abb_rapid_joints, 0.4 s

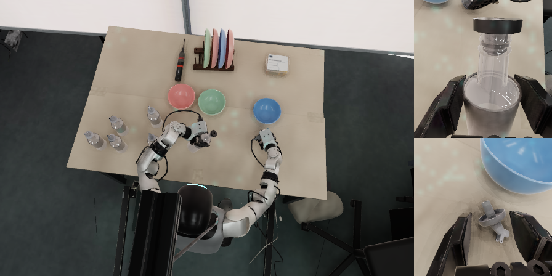R joints -51 -40 16 48 17 15 28, 431 -240 27, 77 27 -58, 44 -88 18, 42. L joints -74 41 -38 17 -31 49 -62, 338 11 127, 5 -77 -64, -96 -21 19, 53. Camera -32 -43 1367, 29 4 -96, 15 -99 0
T_ROB_R: MoveAbsJ [-50.6,-40.1,16.3,47.9,17.3,15.0,28.4], vmax, fine, tool0;
T_ROB_R: g_MoveTo 41.8;
T_ROB_L: MoveAbsJ [-74.2,41.3,-38.1,16.5,-31.2,49.1,-61.8], vmax, fine, tool0;
T_ROB_L: g_MoveTo 52.9;

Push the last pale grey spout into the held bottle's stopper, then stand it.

T_ROB_R: MoveAbsJ [-52.5,-38.6,16.9,53.2,16.3,11.8,28.9], vmax, fine, tool0;
T_ROB_R: g_MoveTo 20.6;
T_ROB_L: g_MoveTo 42.4;
